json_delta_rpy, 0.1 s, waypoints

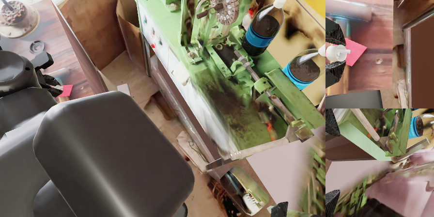R 370 -340 281, 77 20 -61, 25 -97 0, 95. L 1 545 41, 31 -5 -95, -18 -98 -1, 29. Camera 108 -55 957, 20 25 -95, 78 -62 0

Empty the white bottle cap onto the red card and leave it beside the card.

{"left": {"position": {"x": -0.5, "y": 0.0, "z": -0.3}, "rotation": {"roll": 0.0, "pitch": -0.1, "yaw": -0.1}, "grip": 0.20}}
